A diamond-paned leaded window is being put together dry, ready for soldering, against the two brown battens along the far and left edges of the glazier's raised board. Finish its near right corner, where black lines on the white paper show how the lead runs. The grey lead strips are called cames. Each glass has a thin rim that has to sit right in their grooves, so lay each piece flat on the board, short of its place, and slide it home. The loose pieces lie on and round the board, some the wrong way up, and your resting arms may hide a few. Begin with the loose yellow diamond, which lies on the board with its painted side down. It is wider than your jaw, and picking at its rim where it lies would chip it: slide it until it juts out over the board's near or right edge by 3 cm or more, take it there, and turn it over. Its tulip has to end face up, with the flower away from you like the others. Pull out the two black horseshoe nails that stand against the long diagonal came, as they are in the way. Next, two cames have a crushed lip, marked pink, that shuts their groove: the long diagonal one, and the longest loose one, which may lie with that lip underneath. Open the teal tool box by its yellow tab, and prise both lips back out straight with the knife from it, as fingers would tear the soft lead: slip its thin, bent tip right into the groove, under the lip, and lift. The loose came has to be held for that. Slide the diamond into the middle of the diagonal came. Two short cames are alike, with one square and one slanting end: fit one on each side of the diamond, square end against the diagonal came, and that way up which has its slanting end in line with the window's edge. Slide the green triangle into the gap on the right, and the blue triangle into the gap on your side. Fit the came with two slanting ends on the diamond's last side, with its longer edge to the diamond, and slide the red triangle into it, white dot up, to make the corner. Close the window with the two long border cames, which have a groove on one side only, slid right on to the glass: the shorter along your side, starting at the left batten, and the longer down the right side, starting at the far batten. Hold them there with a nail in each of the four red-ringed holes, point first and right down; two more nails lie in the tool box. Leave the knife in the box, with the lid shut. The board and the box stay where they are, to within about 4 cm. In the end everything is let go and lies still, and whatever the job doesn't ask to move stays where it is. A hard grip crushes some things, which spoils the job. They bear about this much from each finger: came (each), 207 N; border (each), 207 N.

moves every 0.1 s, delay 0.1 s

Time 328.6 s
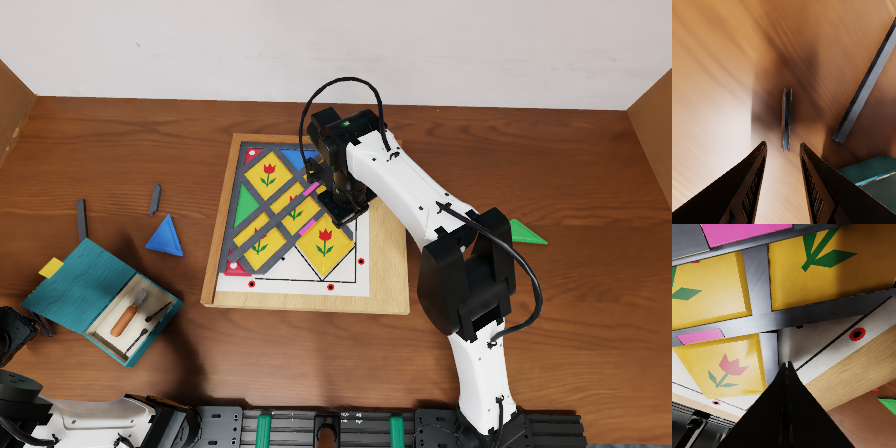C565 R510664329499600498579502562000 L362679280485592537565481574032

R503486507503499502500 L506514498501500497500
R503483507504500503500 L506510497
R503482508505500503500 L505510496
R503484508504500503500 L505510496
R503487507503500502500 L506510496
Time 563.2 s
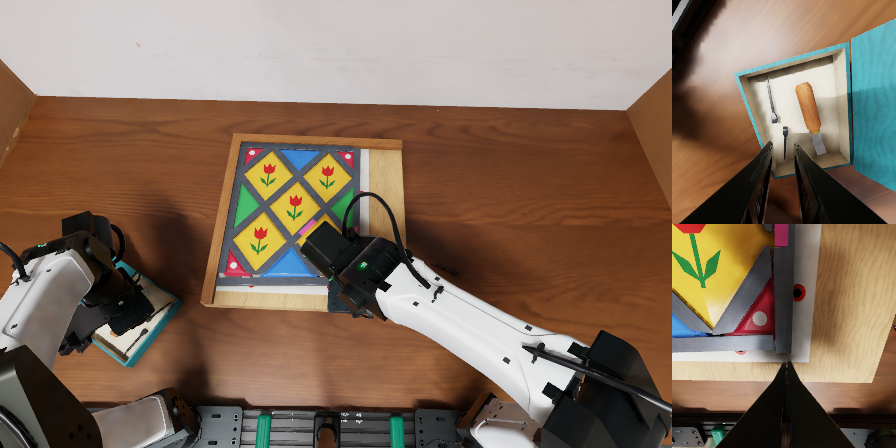C565 R512665290499598518600501498000 L410675284490599490430500571020

R499499506
R497497508
R496496510
R496496510
R495496512
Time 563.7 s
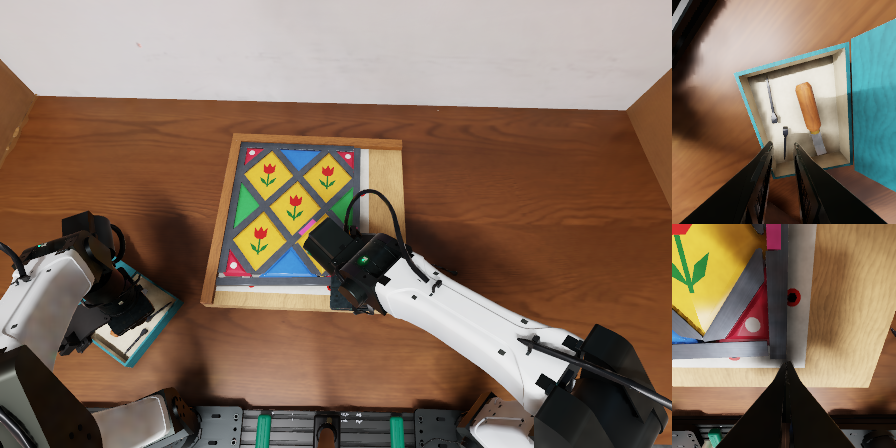C565 R514666291500599516600500498000 L410675284490599490430500571020

R495495514
R495495513
R495496511503500502500
R494496509503500502500
R494496509503501502500
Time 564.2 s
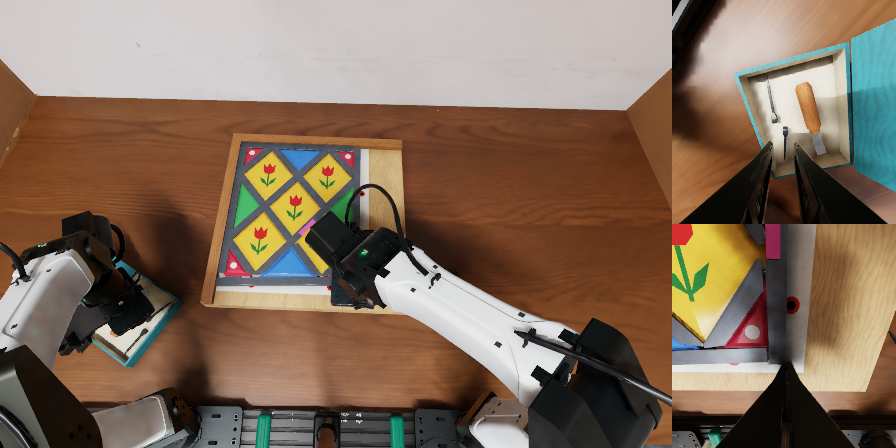C565 R514666292500599515600500499000 L410675284490599490430500571020

R495496509503501502500
R495496509503501502500
R495496509503501502500
R496496506
R496496505
R496496505
R498496497
R500496489
R500496490
R501496491
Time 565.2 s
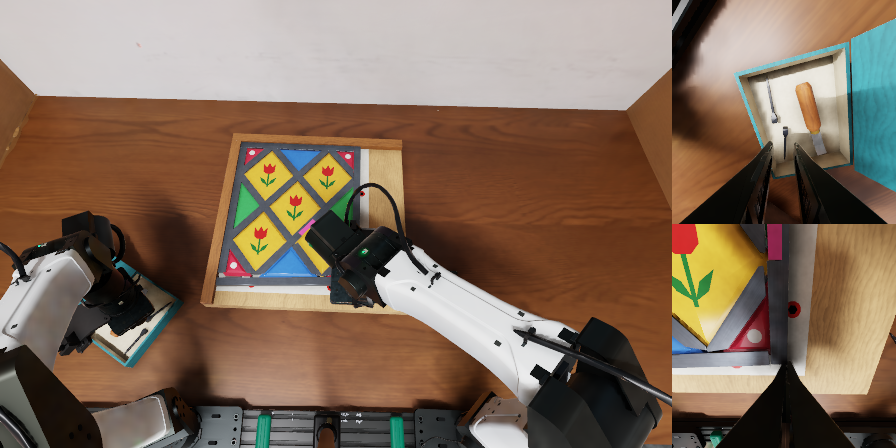C565 R514666293500599517600501498000 L410675284490599490430500571020

R499479489505500506500
R498462487510500512500
R497465487509499511500
R498481488505499506500
R483499488498485497500
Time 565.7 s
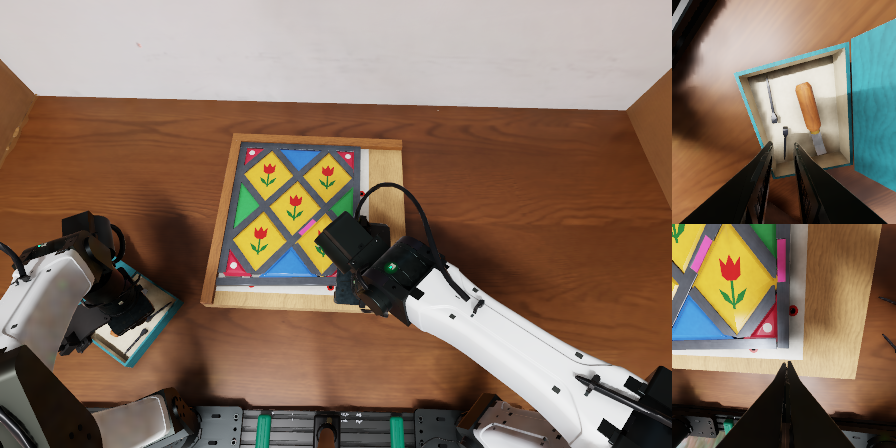C565 R513656293491596527599510498000 L410675284490599490430500571020

R467504488495470492500
R452502490494458490500
R447498491495452492500
R445496489494449493500
R445496488493447493500
